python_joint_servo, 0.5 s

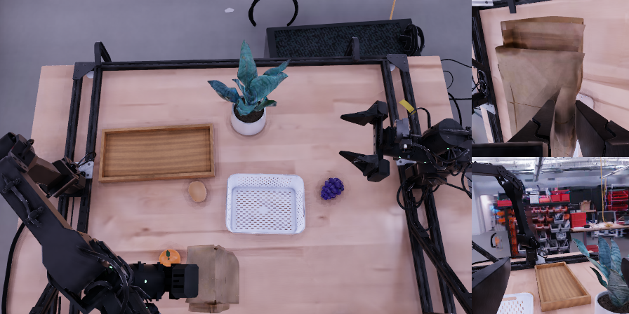R joints -5 10 2 16 5 3, 34 -212 237, 16 97 16, 99 -15 -7, 80. L joints -47 101 98 -60 -27 49, -255 121 241, 2 -61 -79, 2 79 -61, 10. Camera -278 22 1003, 33 0 -94, -2 -100 -1
right.servo_j([-0.085, 0.174, 0.034, 0.280, 0.079, 0.056])
right.gripper.move(0.080)
left.servo_j([-0.818, 1.759, 1.703, -1.055, -0.475, 0.861])
left.gripper.move(0.010)

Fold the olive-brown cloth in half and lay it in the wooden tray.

left.servo_j([-0.779, 1.549, 1.561, -1.129, -0.444, 0.885])
left.gripper.move(0.000)
